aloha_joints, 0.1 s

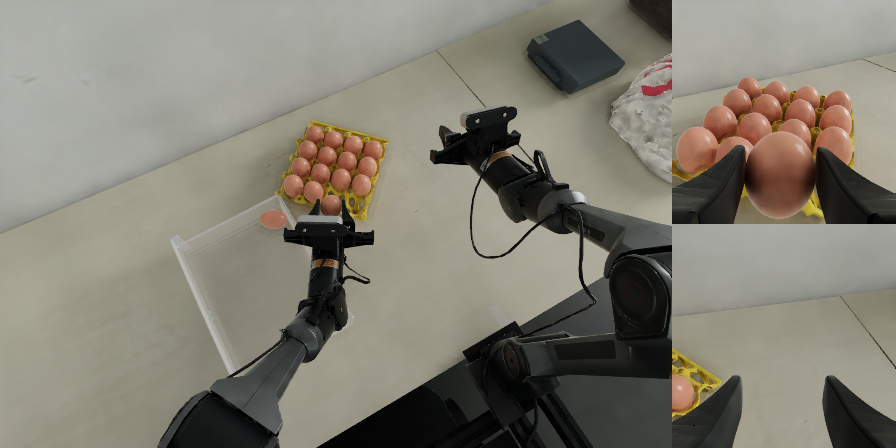R joints -20 91 -36 -17 -27 13, 403 -418 173, 88 -20 -42, -22 -98 -1, 48. L joints -57 130 -75 -42 -43 26, 393 -137 117, 84 -48 -26, -50 -87 0, 41. Camera 117 -13 755, 35 -17 -92, -46 -89 -1
[-1.000, 2.277, -1.306, -0.728, -0.743, 0.448, 0.42, -0.353, 1.586, -0.629, -0.294, -0.471, 0.224, 0.49]

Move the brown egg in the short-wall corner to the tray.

[-0.982, 2.322, -1.367, -0.689, -0.732, 0.431, 0.37, -0.353, 1.586, -0.629, -0.294, -0.471, 0.224, 0.48]
